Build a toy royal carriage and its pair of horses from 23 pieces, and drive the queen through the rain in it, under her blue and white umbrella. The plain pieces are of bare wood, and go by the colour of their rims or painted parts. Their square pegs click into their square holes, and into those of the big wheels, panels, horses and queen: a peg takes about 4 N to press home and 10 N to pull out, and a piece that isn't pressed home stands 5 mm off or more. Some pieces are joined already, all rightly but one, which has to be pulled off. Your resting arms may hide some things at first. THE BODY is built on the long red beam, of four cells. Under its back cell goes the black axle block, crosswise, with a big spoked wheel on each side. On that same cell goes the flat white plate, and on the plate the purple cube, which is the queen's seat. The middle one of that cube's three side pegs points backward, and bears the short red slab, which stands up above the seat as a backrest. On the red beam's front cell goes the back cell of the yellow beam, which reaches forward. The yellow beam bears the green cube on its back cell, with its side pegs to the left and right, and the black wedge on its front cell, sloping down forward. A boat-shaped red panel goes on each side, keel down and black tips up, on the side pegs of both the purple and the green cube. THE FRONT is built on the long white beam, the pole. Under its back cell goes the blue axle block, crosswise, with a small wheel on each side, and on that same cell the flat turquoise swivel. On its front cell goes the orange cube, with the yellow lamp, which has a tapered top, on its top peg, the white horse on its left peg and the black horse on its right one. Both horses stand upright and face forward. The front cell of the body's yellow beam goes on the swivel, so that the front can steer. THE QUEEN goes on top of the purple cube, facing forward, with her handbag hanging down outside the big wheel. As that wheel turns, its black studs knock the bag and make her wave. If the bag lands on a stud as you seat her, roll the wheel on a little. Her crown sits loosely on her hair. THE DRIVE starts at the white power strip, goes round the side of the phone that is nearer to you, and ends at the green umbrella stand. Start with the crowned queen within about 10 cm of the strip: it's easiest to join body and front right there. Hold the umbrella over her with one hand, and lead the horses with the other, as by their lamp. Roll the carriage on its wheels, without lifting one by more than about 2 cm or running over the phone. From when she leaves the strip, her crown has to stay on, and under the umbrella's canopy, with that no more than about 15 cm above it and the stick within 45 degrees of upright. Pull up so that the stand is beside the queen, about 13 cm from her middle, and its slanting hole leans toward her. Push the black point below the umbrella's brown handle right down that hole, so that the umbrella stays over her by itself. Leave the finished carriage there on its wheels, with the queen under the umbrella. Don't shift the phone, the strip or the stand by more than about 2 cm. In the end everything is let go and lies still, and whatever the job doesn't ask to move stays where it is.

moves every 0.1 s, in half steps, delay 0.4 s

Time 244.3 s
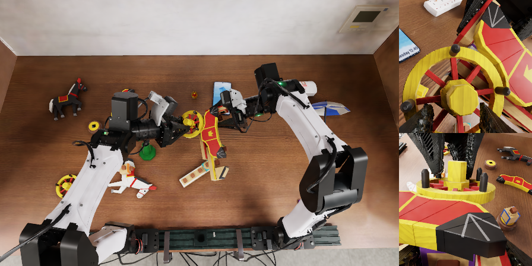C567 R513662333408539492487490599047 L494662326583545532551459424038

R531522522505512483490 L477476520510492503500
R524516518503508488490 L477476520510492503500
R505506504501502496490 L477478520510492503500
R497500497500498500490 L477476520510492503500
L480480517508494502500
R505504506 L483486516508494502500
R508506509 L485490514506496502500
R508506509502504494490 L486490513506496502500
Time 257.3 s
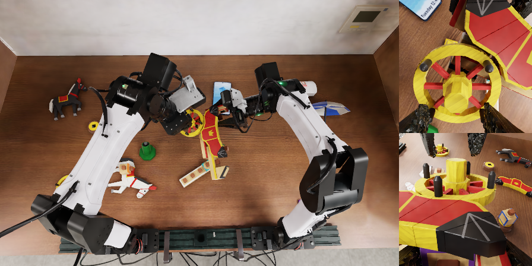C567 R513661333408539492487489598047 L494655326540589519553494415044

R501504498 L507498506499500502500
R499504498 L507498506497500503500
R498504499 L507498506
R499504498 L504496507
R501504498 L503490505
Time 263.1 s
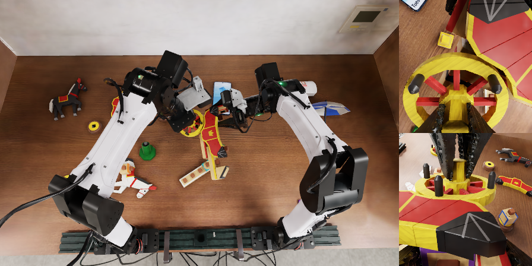C567 R513661333408539492487489599047 L497659327536593512552491415019

R493482496502496509490
R492482498503496509490
R492482498503496509490
R492482498502496509490
R493482496502496509490
R492480498503496509490
R492482498503496509490
R494486498502498507490 L500500500502500499490
R496492499501498504490 L500500500505498497490
R499498498500500500490 L498502499505498497490
R499498498 L497500497505498497490
R495496494 L493494494507496496490
R493492494 L490492493510496495490
R492490493498496506490 L488488490512496493490
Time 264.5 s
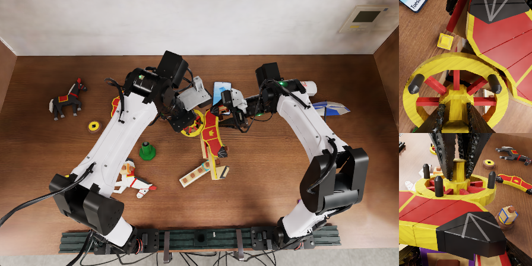C567 R513662333409540493488490599047 L498660328537592512552491415019

R492488493498496508490 L491486489512496493490
R492488493500496508490 L491486489510496495490
R491488495500496508490 L491486489507496496490
R491488495500496508490 L491486489505496497490
R491488495500496508490 L491486489
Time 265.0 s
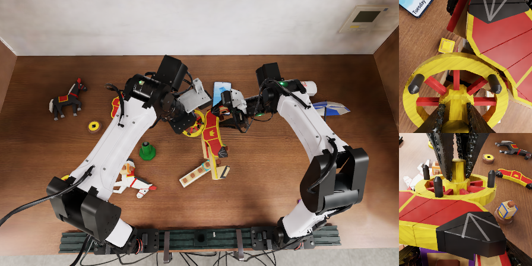C567 R514663334410542494489490599047 L498662328539591516552493415019

R491488495500496508490 L490486491
R491488495500496508490 L490486491
R491488495500496508490 L490486491
R491488495500496506490 L490486491
R493488496500498506490 L492488491
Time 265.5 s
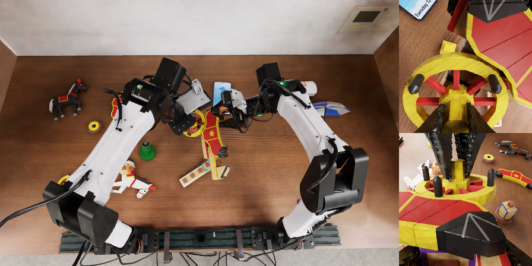C567 R514663334409542494489490599047 L498662328540590518553494415019

R495492496 L494492492
R496496499 L495496494
R497498497 L497500497
R497498497 L497500497
L497500497
R497498497 L497500497
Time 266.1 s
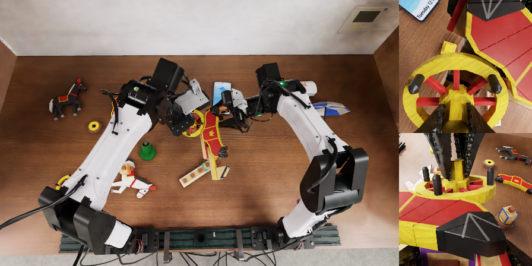C567 R513662333408539493488490599047 L497660327541589520553495415018

L497500497
L497500497
hold
hold
hold
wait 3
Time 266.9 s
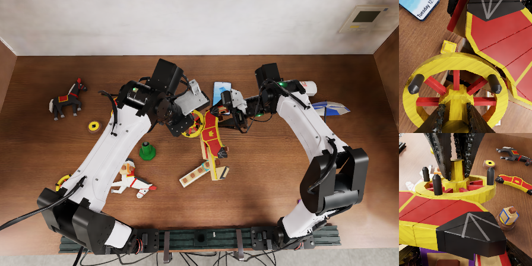C567 R513662333408539493488490599047 L497660327541589520553495416018

hold
L502502501495502503490
L502502501493504504490
L503502503493504504490
R503502503 L505504506493502502490
R503504505 L505506506
R503504505 L505504506
R503504505 L505504506
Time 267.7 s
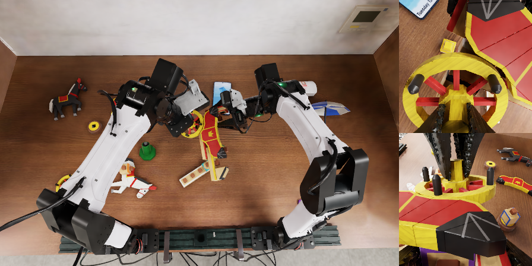C567 R513661332408539492487490599047 L497660326540590519554494416018

R503504505 L507504506
R503504505 L507504506
R503504505 L505504506
R503504505 L505504506
R503502503 L505504506
R503504503 L505504506
R503502503 L505504506
R503502503 L505504506
R503502503 L505504504
L503502503
hold
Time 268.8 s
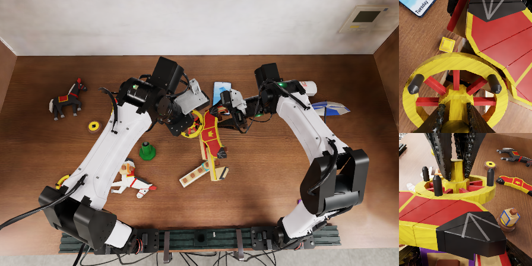C567 R513661332408539492488490599047 L497660327539590517554493416019

hold
R501502502500500500490 L500498500
R501506502501500496490 L500498500500500500490
R501510502499502496490 L498498499
R503512503500502494490 L498496499
R505514504500502492490 L498496501
R507518504501502490490 L498494499
R509520505501504488490 L498494499502500499490
R508524507500504487490 L498492501
R508524507500504487490 L498494499
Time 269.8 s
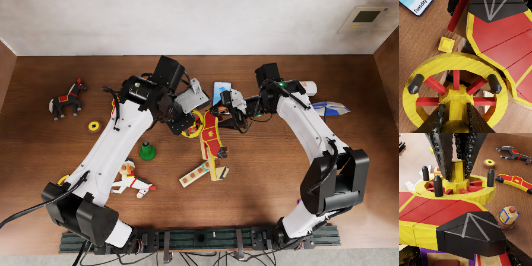C567 R513662333409540493488490599047 L497660327539590516554492416019

R508524507500504487490 L498492499
R508524507500504487490 L498494499
R508524507500504487490 L498494499
R509522505500504487490 L498494499
R509522505500504487490 L498492499
R509522505500504487490 L498492499
R507522504500502487490 L498492499
R507522504500502487490 L498492499
R507522506501504488490 L498492499
R508522507501504488490 L498492499
R509522505500504487490 L498492499
R509522505500504487490 L498494499
R507522504500502487490 L498494499
R505516504500502492490 L498496499502500501533
R503510503500502494490 L500498500502500501533
R502504501501500498490 L500498500500500500524
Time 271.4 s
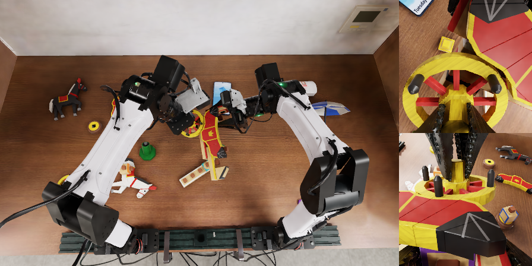C567 R513662333409540493488490599047 L497660327539591516554492416019

R497492497498498506490 L502500499
R497492497498498506490
R497492497498498506490
R497492497498498506490
R497492497498498506490
R497492497498498506490
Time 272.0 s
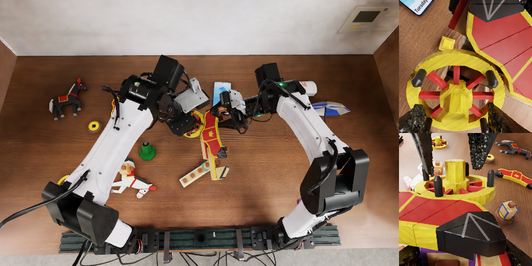C567 R513663333410543494488489599047 L497660327539591516554492416051

R497492497
R496494499
R498496501
hold
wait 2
L488476497506498495529
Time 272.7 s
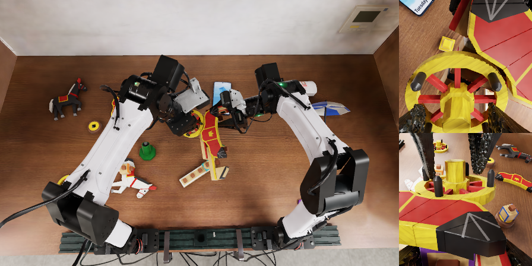C567 R513662333409541493488490599047 L497660327539591516554492416051

L479452494512496493529
L462444510513490491514
L446446528512486493500
L451462531507488498500
L453490538502488501500
L455514547498488501500
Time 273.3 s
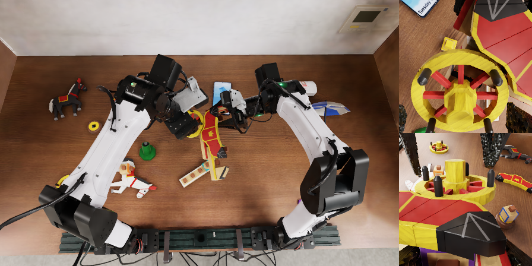C567 R513662333409540493488490599047 L495657328540589520555494417079

L449534558495486503500
R509498517504502499490 L448544562495484503500
R519496535507504498490 L448544562497484503500
R524496547509506498490 L445542559497484503500
R537498559509510497490 L440548555494484505500
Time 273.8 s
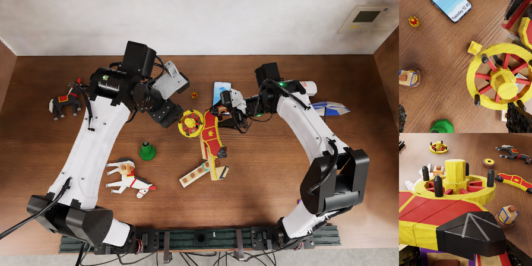C567 R513661333409540493488489599047 L484651336539587529565497424080

R542498562508510494490 L437550557494484505500
R547498566509512492490 L436550554496484505500
R550502565507514492490 L435550552496484505500
R555506562501516488490 L434552547496484505500
R557508561497518489490 L433556545496484505500
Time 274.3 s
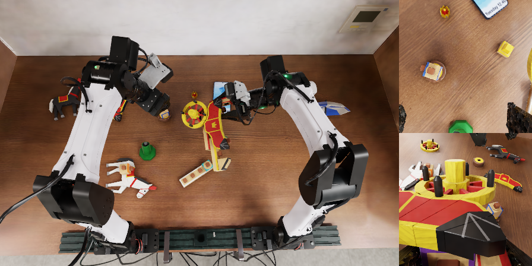C567 R516659340409540498491486599047 L472659347534588533574496433080

R558510559493520488490 L432558540496486505500
R557512554487522488490 L429564535492486506500
R556512550483524489490 L428570531490486505500
R552514543478524489490 L429574529492484506500
R548514535474526490490 L429568529494484505500
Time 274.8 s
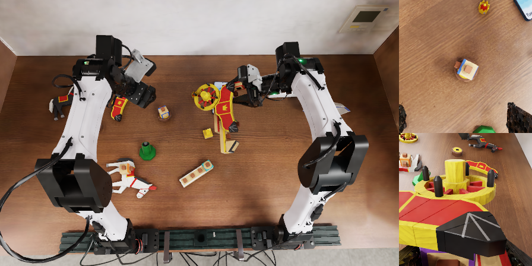C567 R526657353410543507500484599047 L459666358529588537582498443080

R543516531473526492490 L429572521493484504500
R538516528471526493490 L430584513489484503500
R537516523469526493490 L429592508487484502500
R536518521469526493490 L432594503485484502500
R534518518468526495490 L433596501485484502500
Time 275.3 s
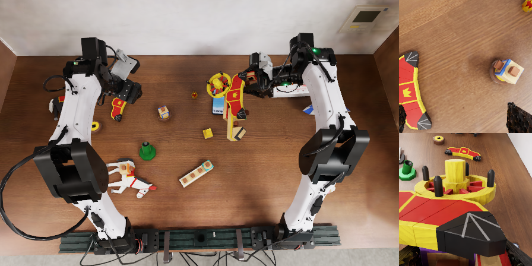C567 R536657362413548515512492599047 L445675366522588541588500453080

R533518516468526495490 L435598500485484502500
R531518515468526497490 L442596498485486502500
R531518515464528496490 L453598497485488502500
R531518513461532497490 L462598495487490500500
R530518513459534496490 L480592496488492499500
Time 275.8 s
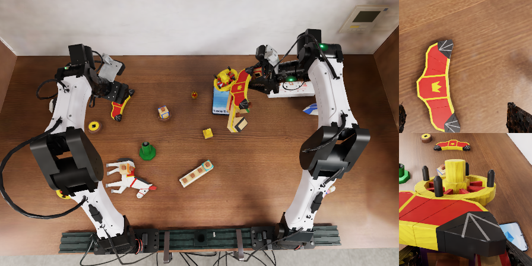C567 R541657365416552518526507596047 L431686370517589543593501463080

R528518510455534497490 L493584494486494498500
R526518510454536499490 L501566490486496498500
R524520509456536500490 L500552485488496499500
R523522507454536499490 L500542485490496499500
R521520506454536499490 L500540485490496499500
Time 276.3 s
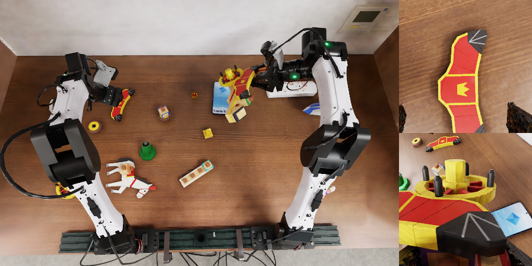C567 R545658367419556520540527588047 L422697374513589543595502468080

R517520505454536499490 L501540484488496499500
R515520505456536500490 L500538485488498499500
R514520502456536500490 L500538485490498499500
R513520500456536500490 L500538485490498499500
R509520498454536499490 L500538485490498499500
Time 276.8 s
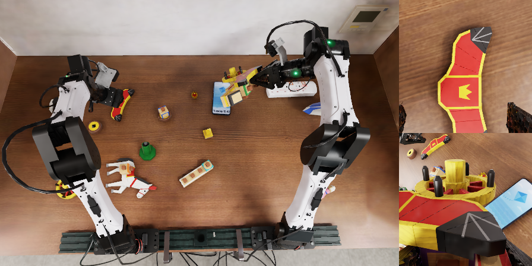C567 R547659367422560520554548569047 L422700374512590542595501469080

R506520495454536499490 L500538485490496499500
R502520492454534501490 L500538485490496499500
R502520492456534502490 L501538484490498499500
R497520491456534500490 L501538484488498497500
R493522488454534499490 L501538484488498497500
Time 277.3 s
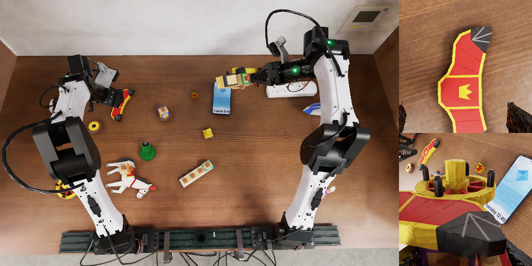C567 R548661367425563519564563543047 L422700374512590542595501469080

R488522484454532499490 L502538486490498497500
R487520481454532499490 L504538487490498497500
R485520479456532500490 L505538485488498497500
R484518477456532500490 L503538484490498497500
R482514476457532498490 L502538486490498497500
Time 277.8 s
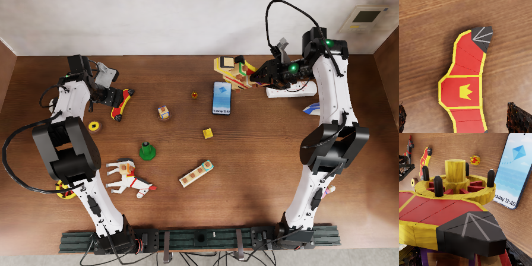C567 R548662367427566518568572512047 L422700374512590542595502469080

R482504478461532497490 L503538484488498497500
R480500475464532496490 L505538485488498497500
R479500473464532496490 L504536487490498497500
R477494470466532494490 L504536487490498497500
R478492468466532494490 L505538485488498497500
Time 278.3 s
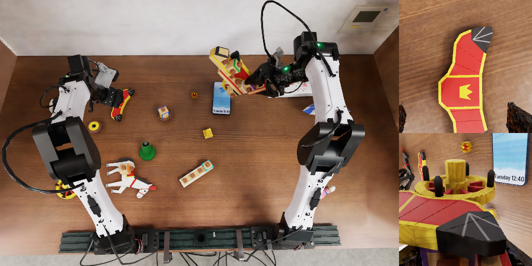C567 R544667364428568511565573478047 L422700374512590542595502469080

R476494468464532494490 L503538484488498497500
R475498465464532494490 L502538486490498497500
R471502464464530494490 L504536487490498497500
R470504462464530494490 L505538485488498497500
R468504459465530492490 L505538485490498497500
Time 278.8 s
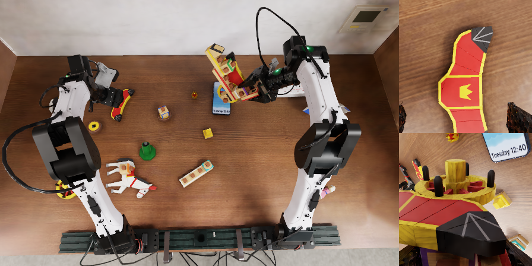C567 R539669361429570505558563449047 L422700374512590542595502469080

R467504455465530492490 L502536486490498497500
R465506450464528489490 L503538484488498497500
R463508447464528489490 L503536484488498497500
R462514445464526489490 L504536487490498497500
R466514444468522488490 L504536487490498497500
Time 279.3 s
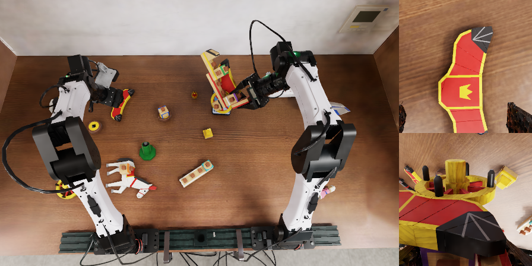C567 R531673355429571498547545425047 L422700374512590542595502469080

R474510453476518489490 L505536485488498497500
R481506459483514489490 L503536484488498497500
R488504463488512490490 L502536486490498497500
R491502466491508489490 L502536486490498497500
R494502471495506490490 L505536485488498497500
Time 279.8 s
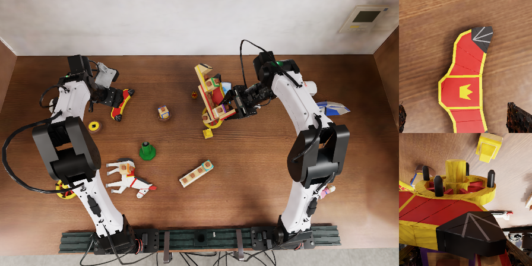C567 R522677345431571489537522410047 L422700374512590542595502469080

R495500474497504491490 L505536485490498497500
R497500474498504491490 L504536487490498497500
R497500476500504492490 L505536485488498497500
R497500476500502492490 L503536484488498497500
R499498477500502492490 L502536486490498497500
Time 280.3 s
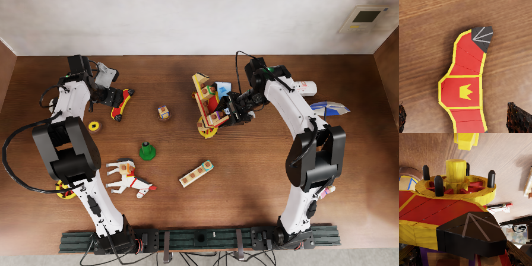C567 R518679340431571484532510406047 L422700374512590542595502469080

R501498482502502492490 L504536487490498497500
R504496487504500493490 L505536485490498497500
R505494489508500494490 L503536484488498497500
R507494492508500494490 L503536484488498497500
R507494490508498494490 L504536487490498497500
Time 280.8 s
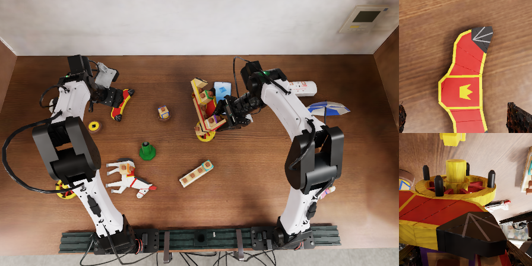C567 R516680337432571482530504405047 L422700374512590542595502469080

R507492490508498494490 L504536487490498497500
R507492490508498494490 L505536485490498497500
R507494490508498494490 L503536484488498497500
R507494490508498494490 L503536484488498497500
R507492490508498494490 L502536486490498497500
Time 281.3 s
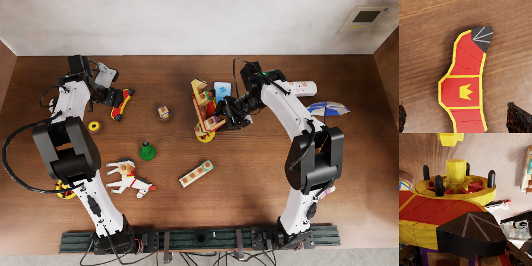C567 R515681337432571482530504405047 L422700374512590542595502469080

R507494490508498494490 L504536487490498497500
R507494490508498494490 L505536485490498497500
R507492490508498494490 L505536485490498497500
R499498477502500492490 L503536484488498497500
R491504466498500493490 L503536484488498497500
R489506461496500493490 L502536486490498497500
R490506464496500493490 L504536487490498497500
R494502471500500494490 L505536485490498497500
R497498476502500494490 L505536485490498497500
R497498476502500494490 L503536484490498497500
R497498474 L503536484488498497500
R497500474502500494490 L504536487490498497500
